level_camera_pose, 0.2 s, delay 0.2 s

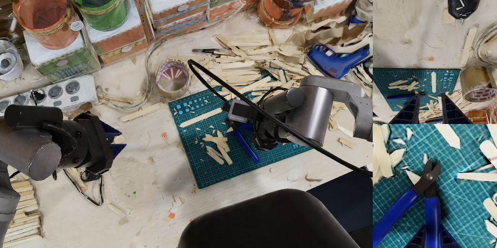R 162 1099 217, -30 95 8, 26 0 97, 15. L -143 983 166, 41 90 17, -39 0 92, 25. Camera 1119, 0 98 20, 100 0 0
R541775304470595508526500597015 L464746291541590517461500592025

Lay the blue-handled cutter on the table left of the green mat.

R541768304470595508526500597000 L452738286541590517461500592026
